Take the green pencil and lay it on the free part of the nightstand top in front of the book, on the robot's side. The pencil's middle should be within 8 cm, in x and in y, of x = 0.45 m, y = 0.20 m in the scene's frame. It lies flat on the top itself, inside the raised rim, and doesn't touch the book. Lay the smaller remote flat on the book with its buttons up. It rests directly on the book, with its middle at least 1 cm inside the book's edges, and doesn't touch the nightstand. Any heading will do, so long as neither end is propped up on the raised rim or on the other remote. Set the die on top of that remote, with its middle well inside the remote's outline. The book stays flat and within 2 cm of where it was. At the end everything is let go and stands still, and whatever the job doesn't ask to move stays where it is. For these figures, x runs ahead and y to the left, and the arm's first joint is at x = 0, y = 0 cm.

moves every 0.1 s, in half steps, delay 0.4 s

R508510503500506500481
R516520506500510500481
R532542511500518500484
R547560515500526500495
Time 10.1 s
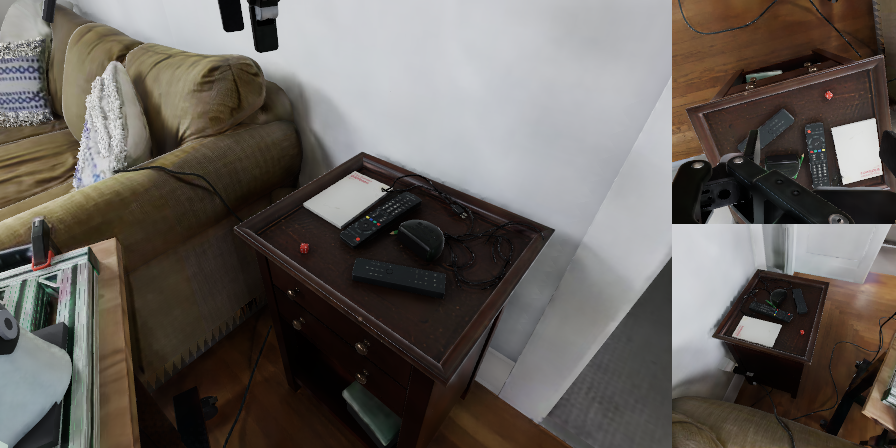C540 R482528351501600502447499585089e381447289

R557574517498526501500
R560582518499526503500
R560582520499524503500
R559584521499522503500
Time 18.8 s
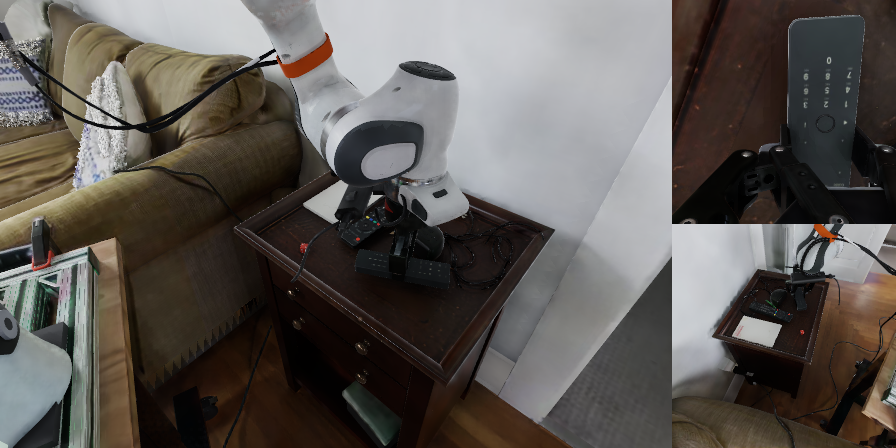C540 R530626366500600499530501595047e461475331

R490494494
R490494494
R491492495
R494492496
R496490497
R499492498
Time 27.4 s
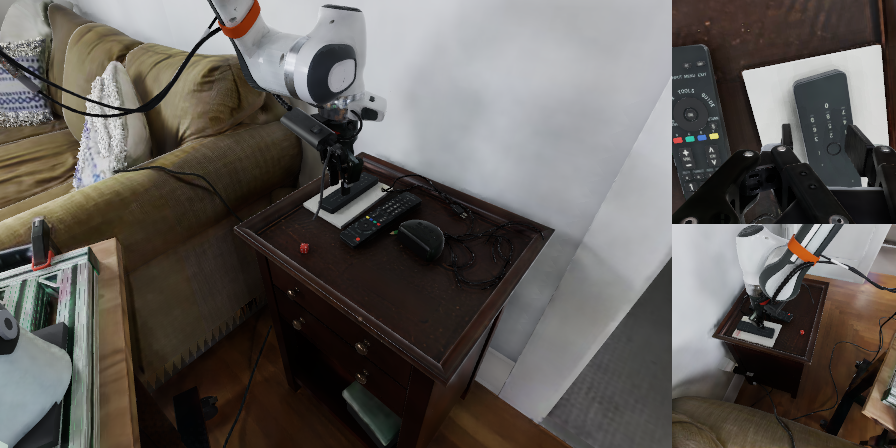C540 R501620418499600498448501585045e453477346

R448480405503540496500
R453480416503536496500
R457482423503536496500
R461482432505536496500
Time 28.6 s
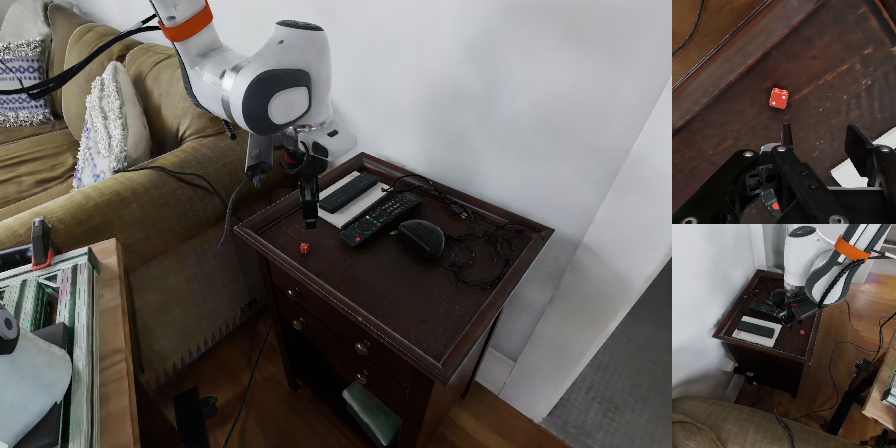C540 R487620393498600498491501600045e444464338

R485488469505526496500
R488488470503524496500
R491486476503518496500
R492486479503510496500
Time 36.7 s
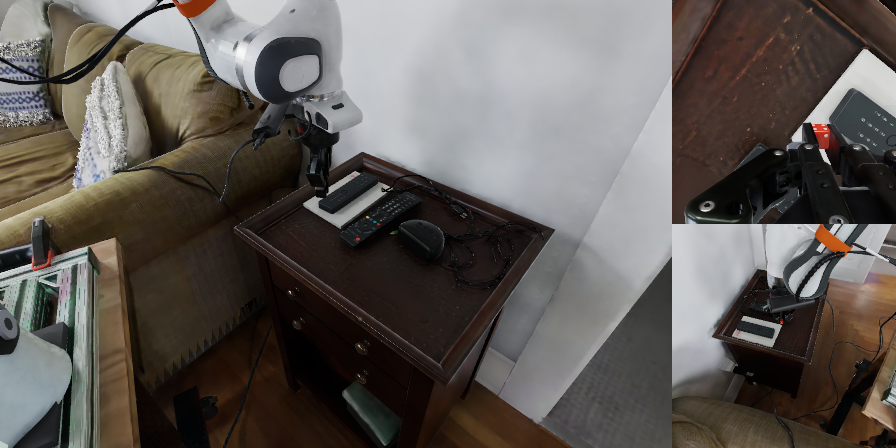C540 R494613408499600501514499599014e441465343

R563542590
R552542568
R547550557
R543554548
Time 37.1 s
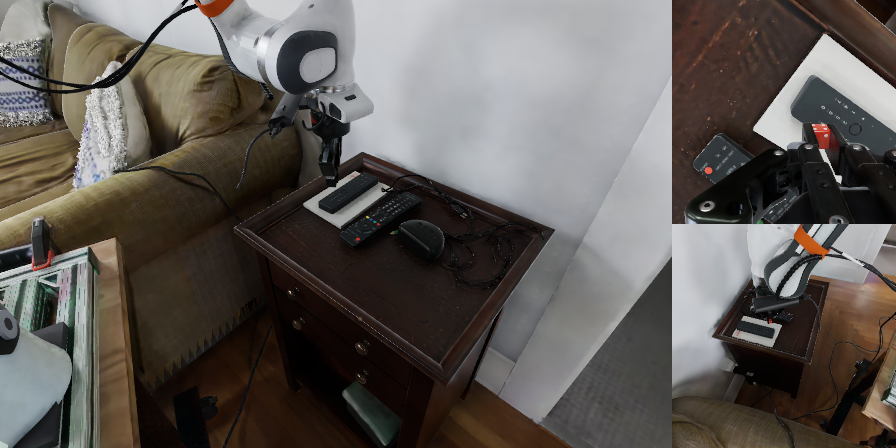C540 R500613420499600501515499599014e444472349

R535548536
R532550529
R526552523
R524546517
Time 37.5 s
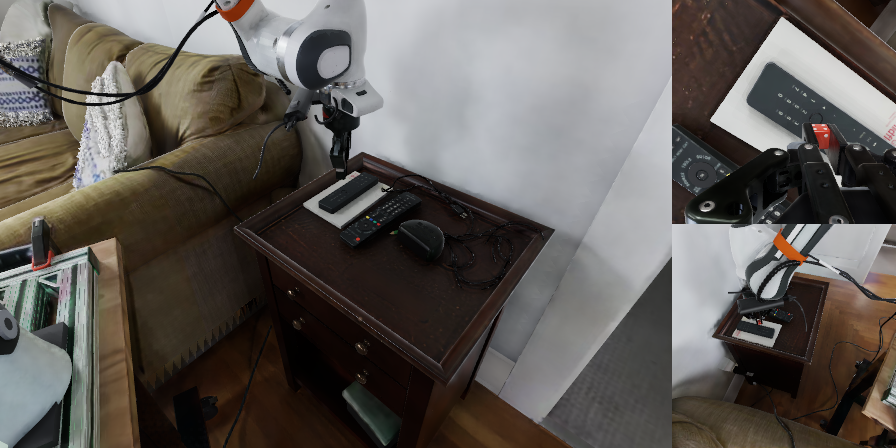C540 R505616428499600501514499599014e446479353

R521544512
R520542510
R520536508
R520536508
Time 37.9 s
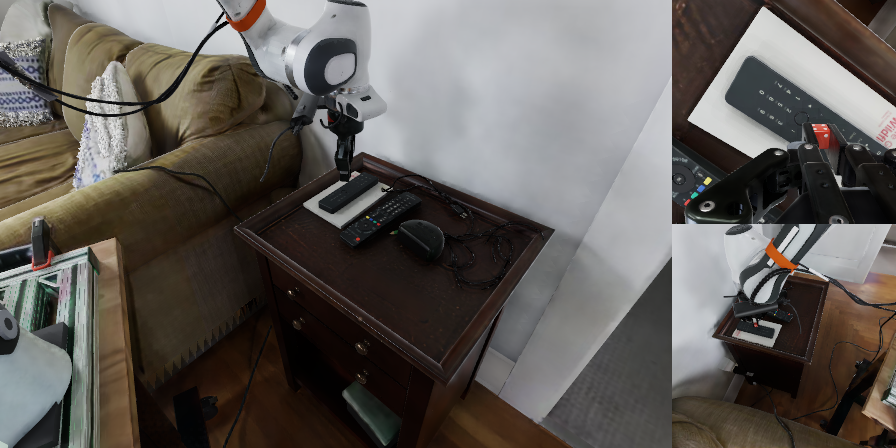C540 R506620431499600501514500599014e448483356

R520534508
R514528502
R510522498
R510518498500498496523
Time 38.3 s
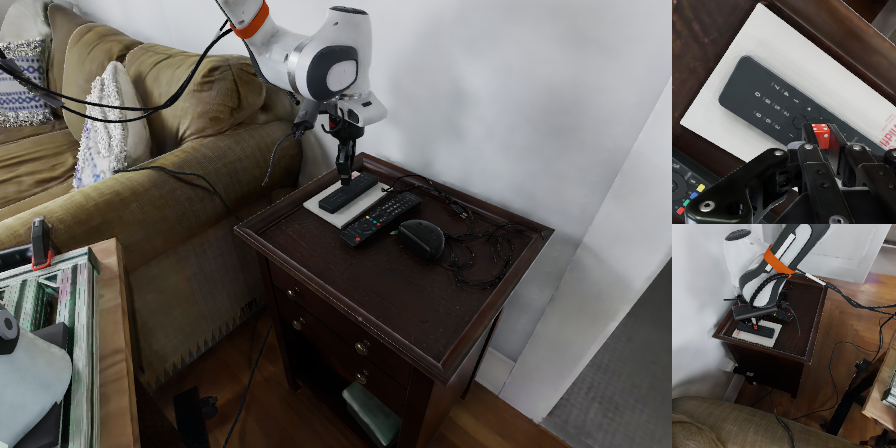C540 R507622431498600500514500599014e449485356

R510518498500498496523
R510518498500498496523
R510518498500500496514
R510518498500500496505
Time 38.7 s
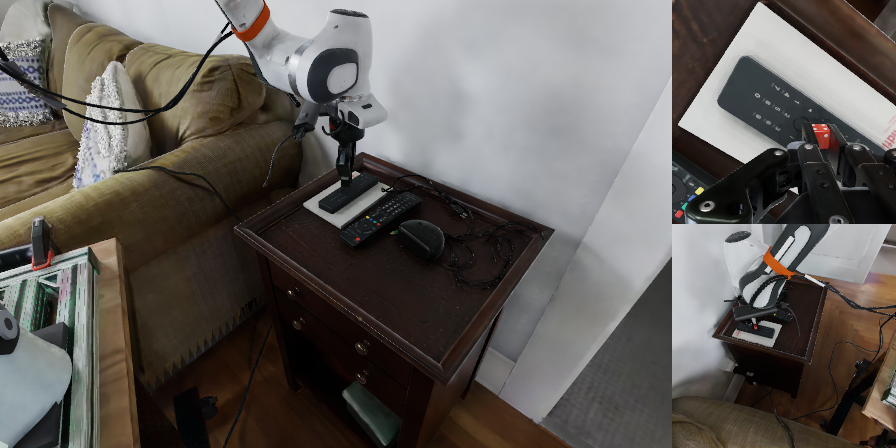C540 R507623431498600500514500599015e449486357

R511518499
R507516501
R506512504
R504506503
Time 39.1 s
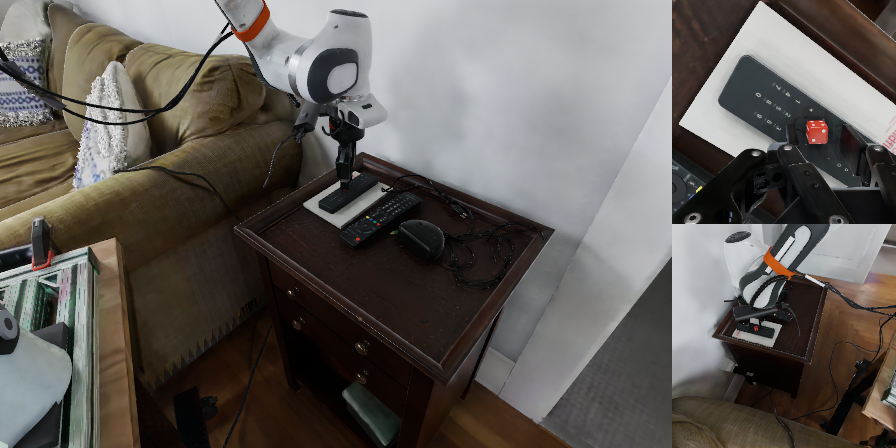C540 R507624431499600500514501599038e449486357

R504500503
R502496504
R502496504
R502496504
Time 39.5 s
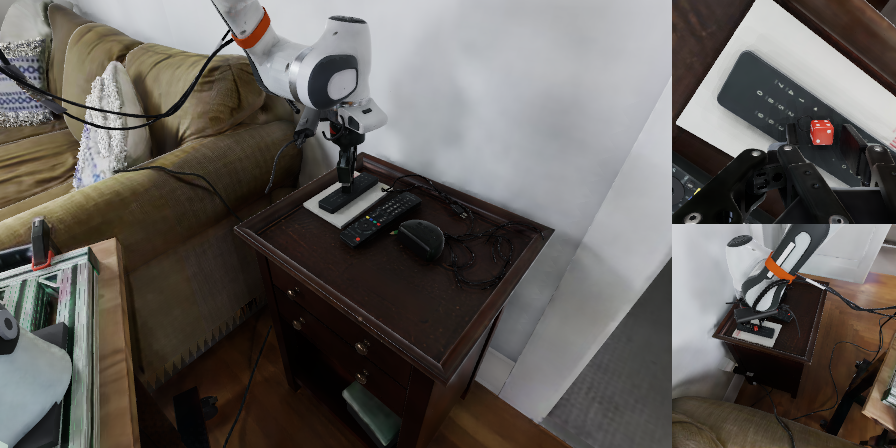C540 R507626430500600500514500599038e449487357

R502496504
R501496502
hold
hold
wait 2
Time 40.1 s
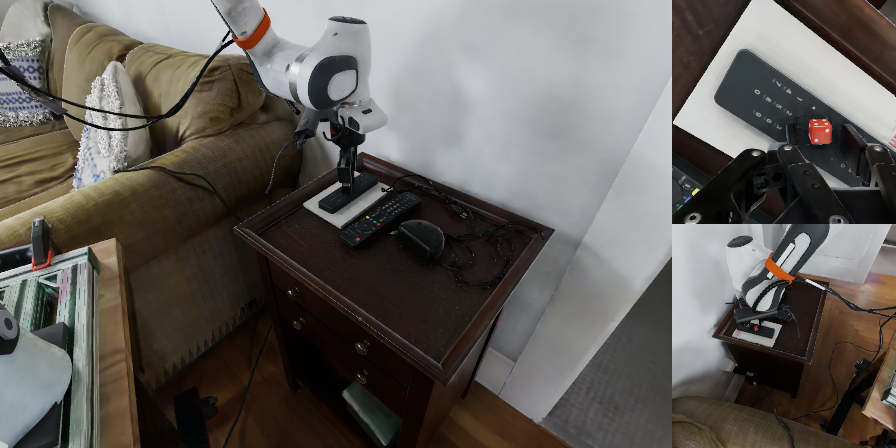C540 R508626431501600500514500599038e449487357

R495486494
R492472488
R489454468498496501500
R484438448498492501500
R495440420497486504506
R510448400497482504506
R515460402497482504500
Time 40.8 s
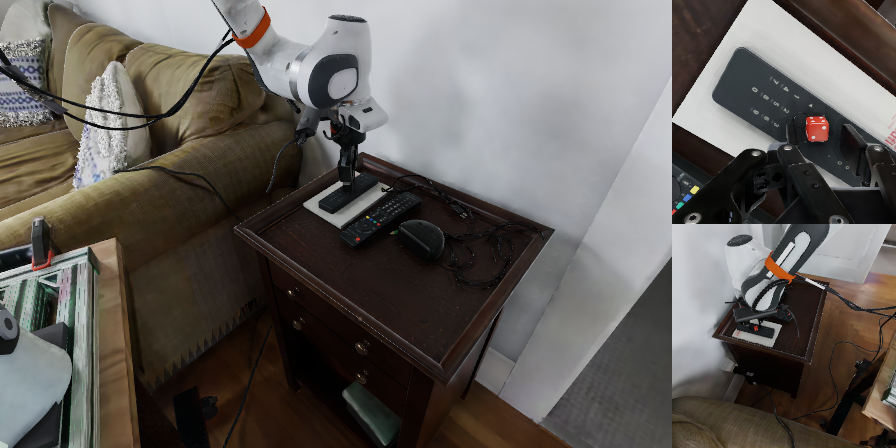C540 R508625431501600501514499599038e449486357

R528476405497482504500
R535486415499480503500
R542492420500480504500
R551498427500480504500
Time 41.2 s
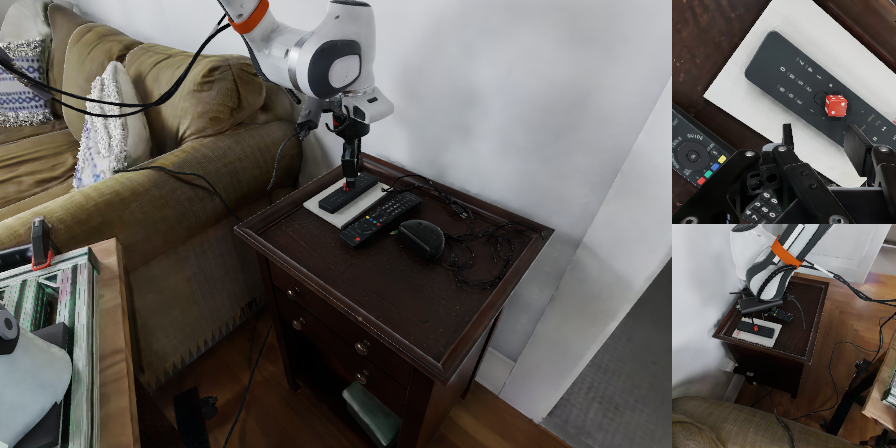C540 R512617422502600500509500600044e449480352

R558500435502480504500
R561502442500480504500
R568504457500478504500
R577510470500478504500
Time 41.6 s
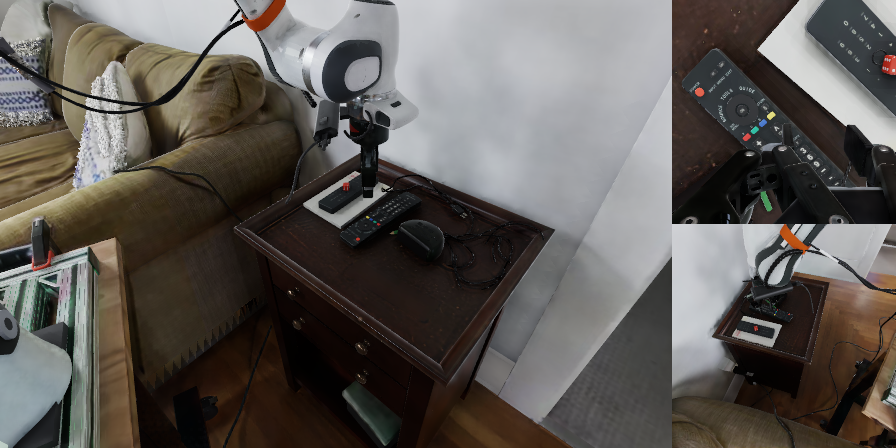C540 R519617412502600499503501600044e452478347

R569514483502480504500
R564520496502480504500
R557522504502480504500
R551520509500480504500
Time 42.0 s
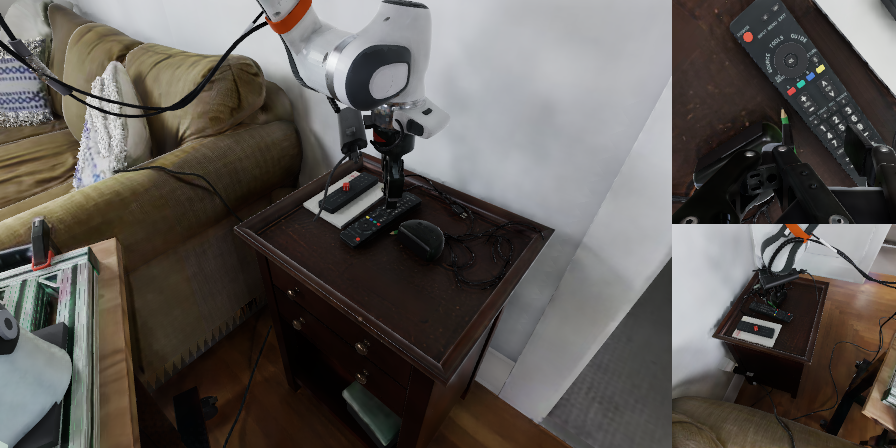C540 R530616402502600499496501600044e457479343

R538516511501484506500
R533516513501484506500
R527514516502484504500
R526512517502486504500
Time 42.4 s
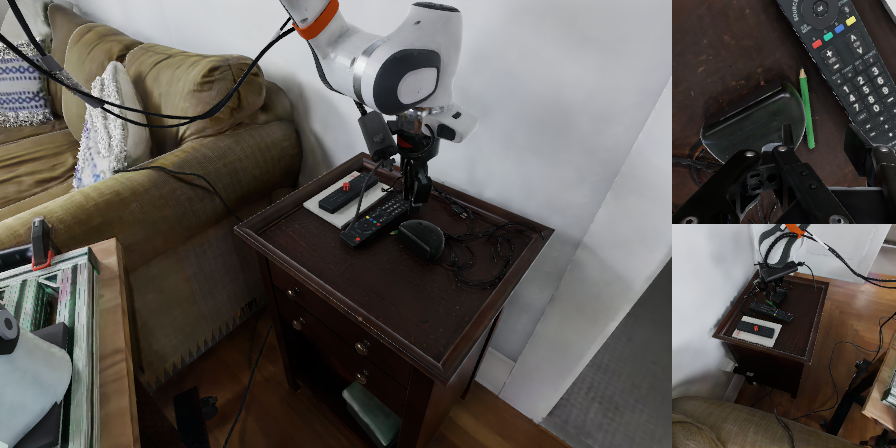C540 R541617399502600499487501599044e462484341

R522512514502486504500
R519510513502488504500
R518510514502486504500
R518510514502486504500
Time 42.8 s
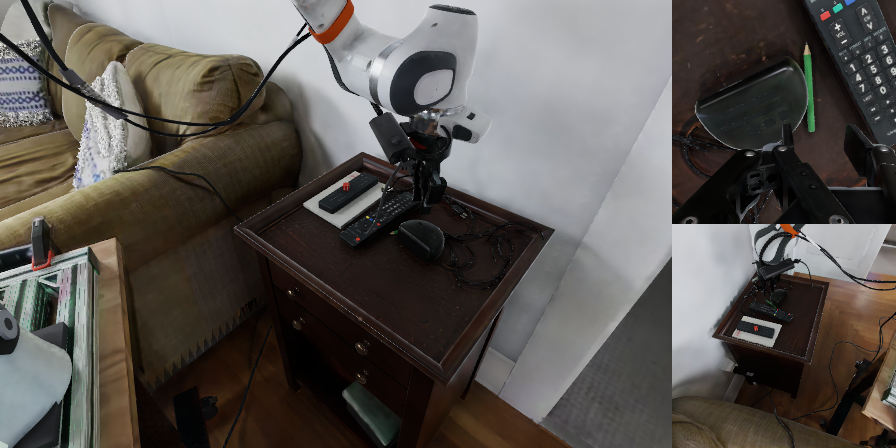C540 R545618400502600499483501598044e464488342

R515510513500486504500
R510510511500488504500
R506508508502492504500
R503508505502494504500
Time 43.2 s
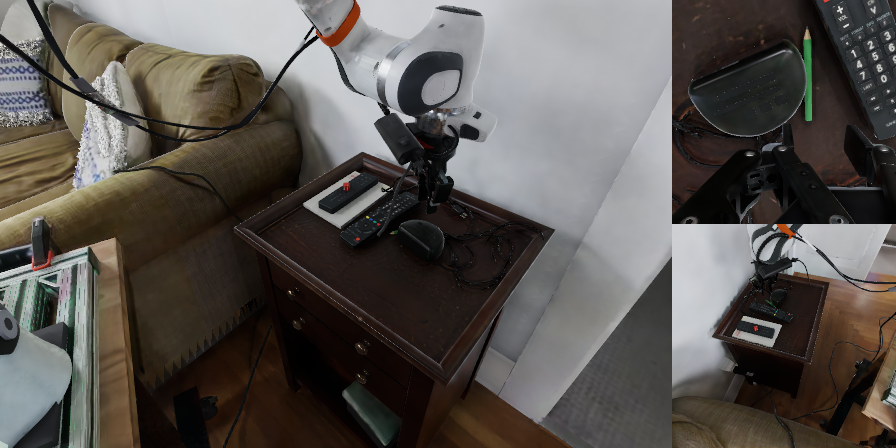C540 R548619402502600499478501598044e465491342

R500506504503494505500
R500506504503494505500
R502504504502496504500
R501504502
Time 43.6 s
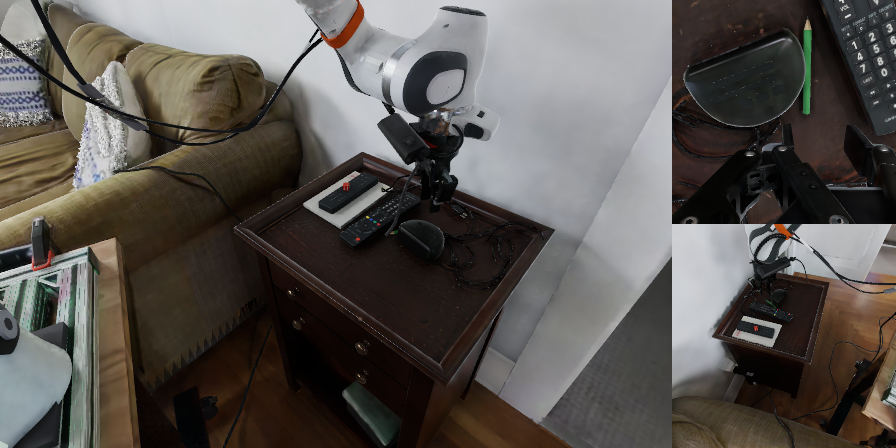C540 R549619403502600499476501597044e466493342

hold
hold
hold
hold
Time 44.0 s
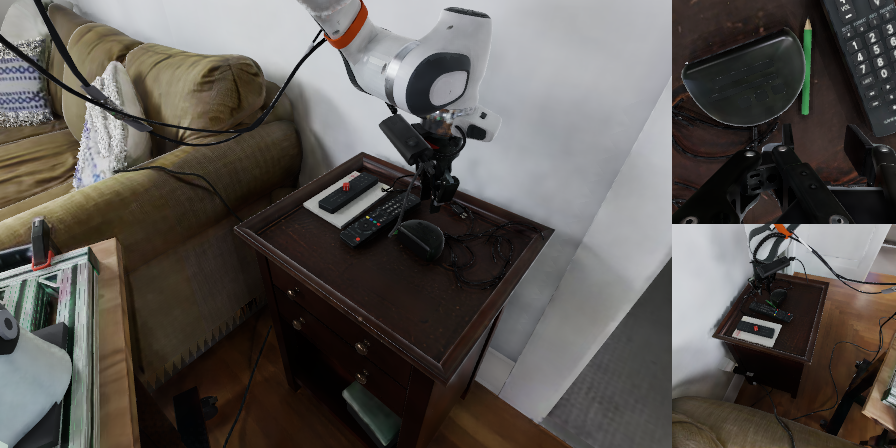C540 R550620403500600500474500597044e467494342

hold
hold
R501506502500500500476
R504516503500500500476
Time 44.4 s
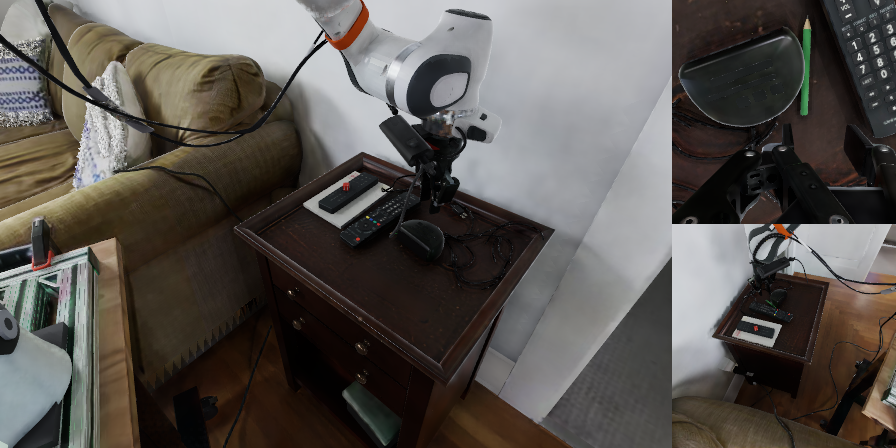C540 R549620403500600500473500596044e467494342

R504526505500500500480
R505536506500500500490
R504542505
R505544506
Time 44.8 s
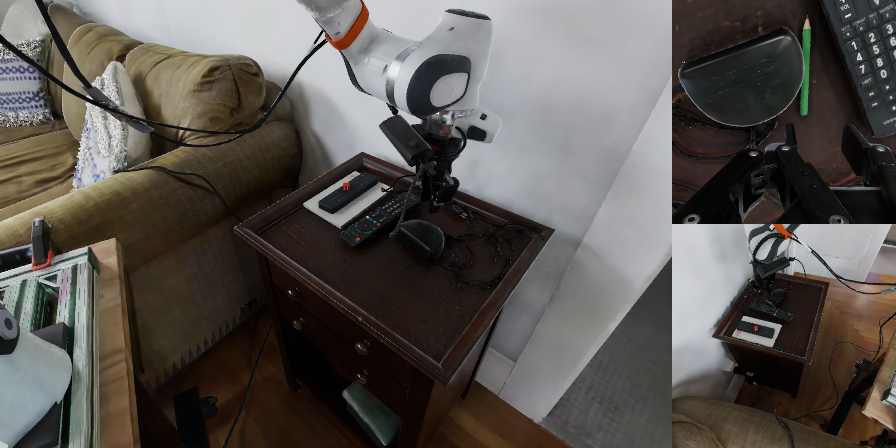C540 R549620403500600500473500596035e467494342

R505540506
R508536507
R509528509
R511524508
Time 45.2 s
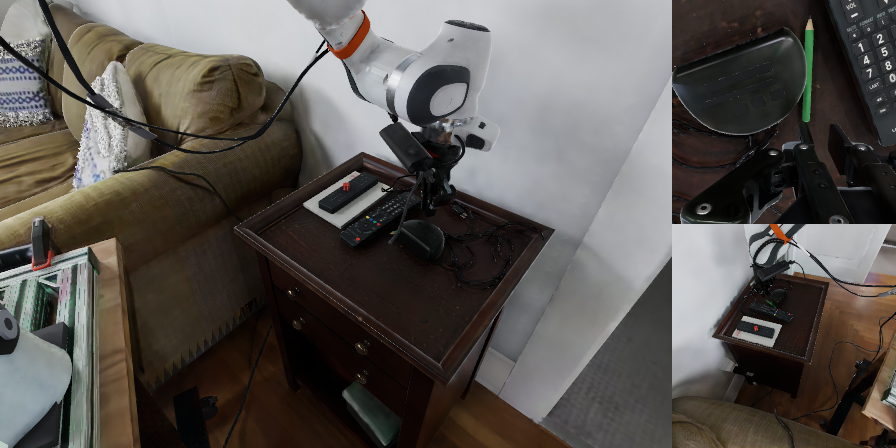C540 R549625403499600499473500596020e468497343

R511520508
R511518508502498495500
R511516510502498495500
R511516510504498494500
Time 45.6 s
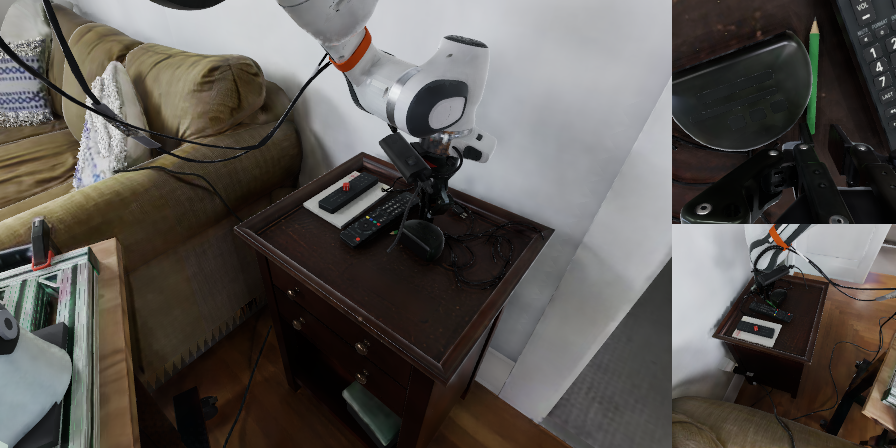C540 R549630403498600499474501596020e469501343

R509514509504500494500
R508514507502500495500
R505514506
R505514506502500495500
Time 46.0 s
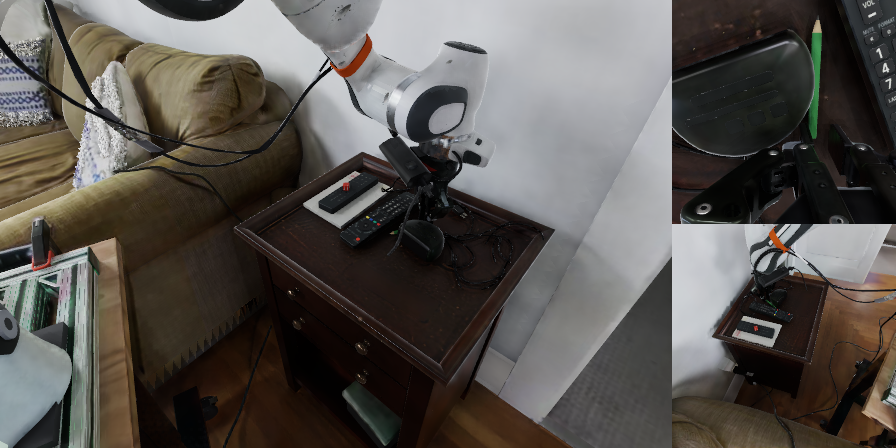C540 R549632403498600499473501596020e470503344

R505516506502500495500
R504518505502500495500
R504522505502500495500
R504524505502500495500
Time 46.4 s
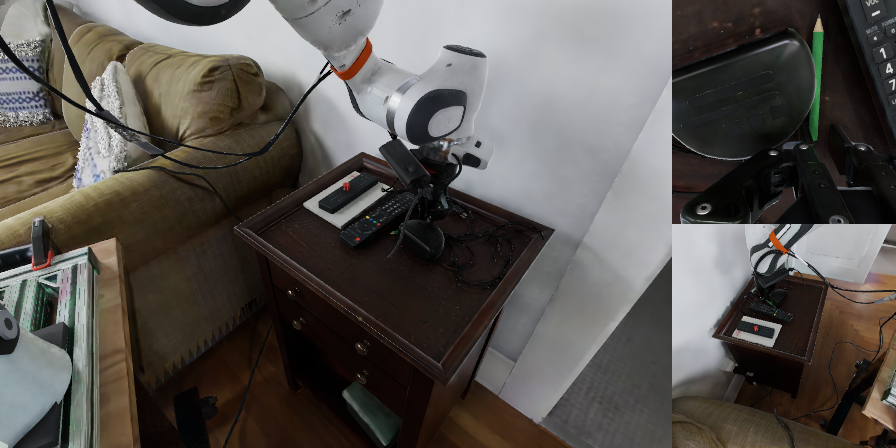C540 R549633403498600499473501596020e470503344

R504518505502500495493
R504512505502500495493
R504508505502500495482
R502506504502500495488
R502506504502500495491
R502506504502500495494
R502504504502500495494
R502502504502500495494
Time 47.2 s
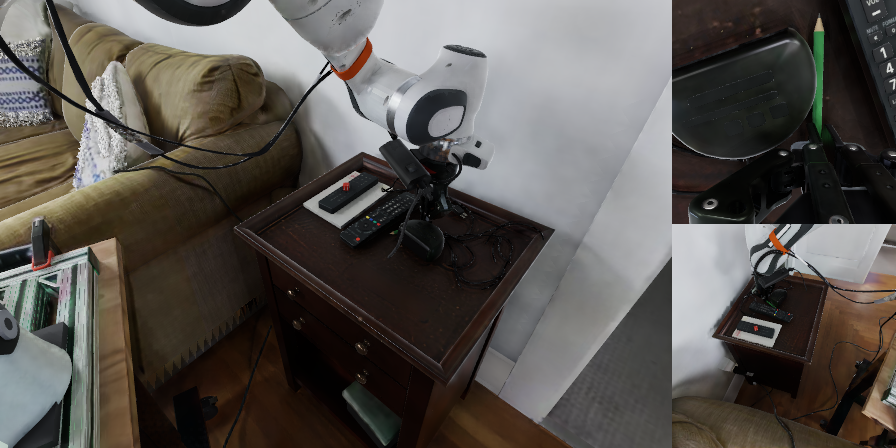C540 R549633403498600499473501596006e470503344

R497496499
R494488496
R489470492
R486454489
